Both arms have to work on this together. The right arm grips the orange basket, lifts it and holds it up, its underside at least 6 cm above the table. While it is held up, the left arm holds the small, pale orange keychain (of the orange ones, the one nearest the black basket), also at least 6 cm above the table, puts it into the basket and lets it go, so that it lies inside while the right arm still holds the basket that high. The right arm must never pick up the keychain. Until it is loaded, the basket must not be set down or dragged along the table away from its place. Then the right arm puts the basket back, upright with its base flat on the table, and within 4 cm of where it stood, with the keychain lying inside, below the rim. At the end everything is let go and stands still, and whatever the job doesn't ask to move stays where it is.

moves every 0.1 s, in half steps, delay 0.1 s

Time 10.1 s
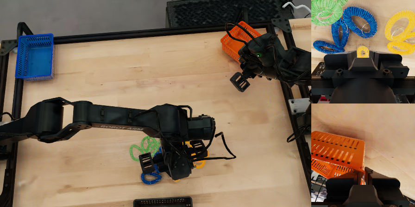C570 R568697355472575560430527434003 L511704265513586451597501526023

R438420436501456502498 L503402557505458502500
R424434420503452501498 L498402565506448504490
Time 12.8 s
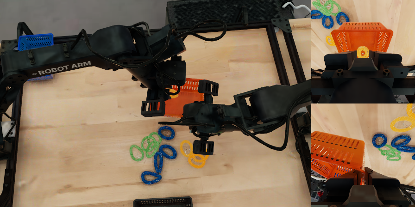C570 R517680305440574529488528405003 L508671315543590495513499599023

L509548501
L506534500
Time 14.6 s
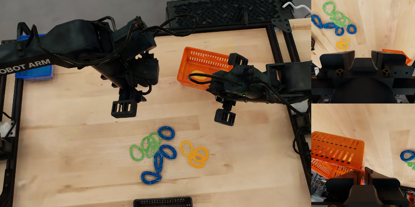C570 R538680327446575539471527408003 L492661312543590495512499599033

R590520598500534500498
R589526596500536500498
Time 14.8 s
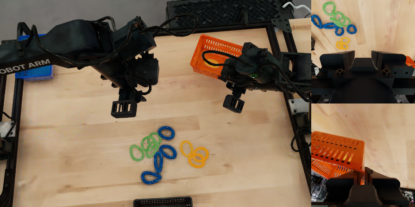C570 R547682336451575544461527412003 L492661312543590495512499599033

R581536586500540500498
R571542577500542500498
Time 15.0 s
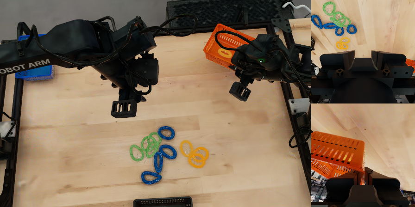C570 R556685345457575551450527418003 L492661312543590495512499599033

R552552557501540497498
R541556544499538498498
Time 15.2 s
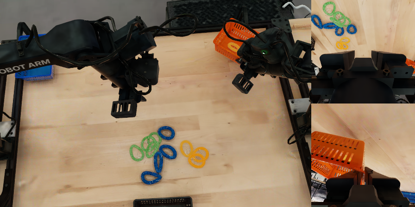C570 R563689352465575556439527426003 L492661312543590495512499599033

R524554523500520500498
R515550516500508500498
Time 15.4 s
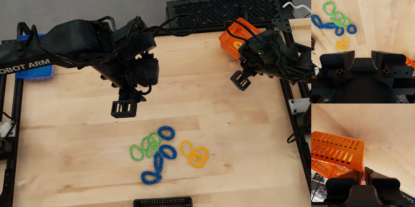C570 R567695355472575560430527434003 L492661312543590495513499599033

R504536505
R501524502
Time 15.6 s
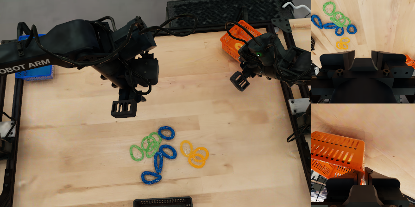C570 R568699356473575561429527435003 L492661312543590495513499599033

R500514500500498500532
R501506502500500500532
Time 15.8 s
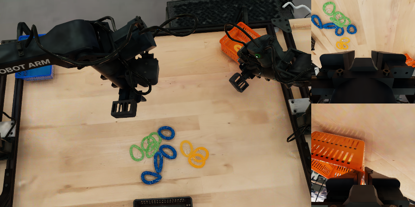C570 R568701356473575560429527435007 L492661312543590495513499599033

R500504500500500500524
R499500498500500500505
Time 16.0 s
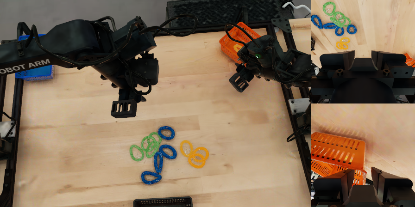C570 R568702356473575561429527435031 L492661312543590495513499599033

hold
hold
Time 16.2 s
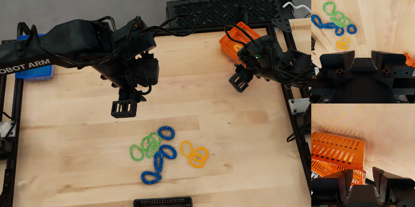C570 R568702356473575561430528435034 L492661312543590495513499599033

hold
hold
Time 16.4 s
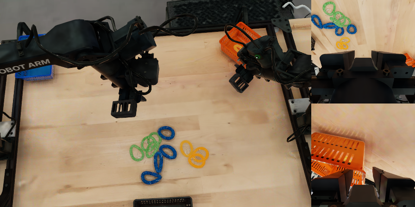C570 R568702356473575560430528435034 L492661312543590495513499599033

hold
R508480486
R516462470
R523432459
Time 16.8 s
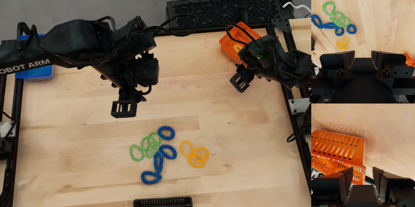C570 R569699354473575561430528435034 L492661312543590495513499599033

R525412454
R517424467
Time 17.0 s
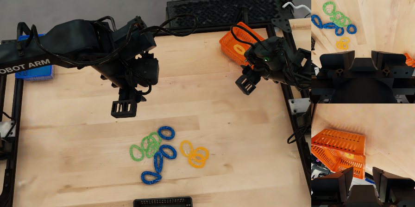C570 R571692350473575561430528435034 L492661312543590495513499599033

R509446486
R501476497
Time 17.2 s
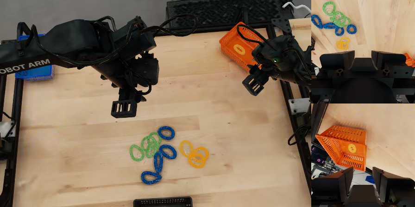C570 R573685347473575561429528435034 L492661312543590495513499599033

R499490498
hold
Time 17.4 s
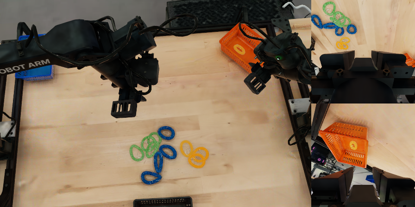C570 R573683347473575561429528435034 L492661312543590495513499599033

hold
hold
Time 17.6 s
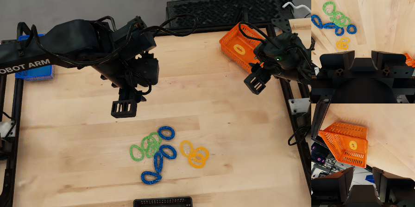C570 R573683347473575561430528435034 L492661312543590495513499599033

hold
hold
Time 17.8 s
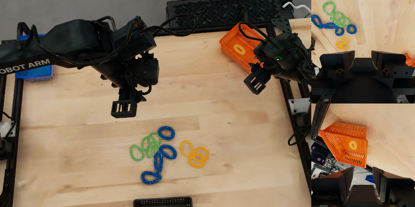C570 R573683347473575561430528435034 L492661312543590495513499599033

hold
hold
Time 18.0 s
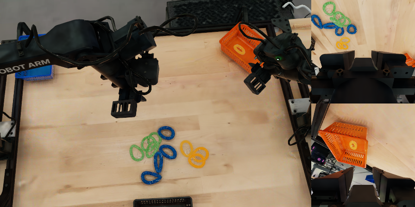C570 R573683347473575561430528435034 L492661312543590495513499599033

hold
hold
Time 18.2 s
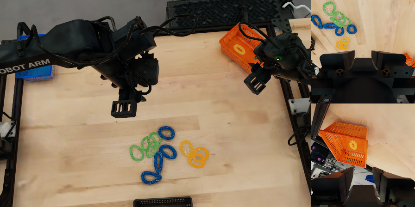C570 R573682347473575561430528435034 L492661312543590495513499599033

hold
hold
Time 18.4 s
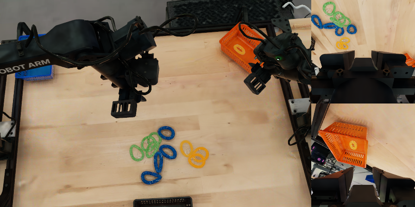C570 R573682347473575561430528435034 L492661312543590495513499599033

hold
hold
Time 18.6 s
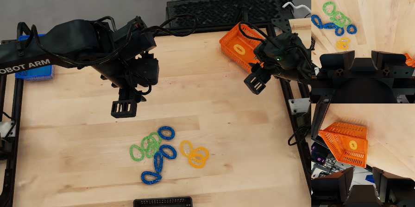C570 R573682347473575561430528435034 L492661312543590495513499599033

hold
hold
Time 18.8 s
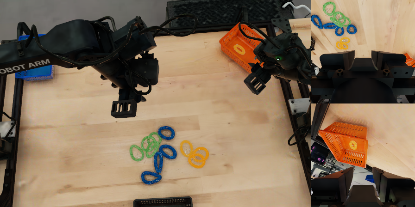C570 R573682347473575561430528435034 L492661312543590495513499599033

done
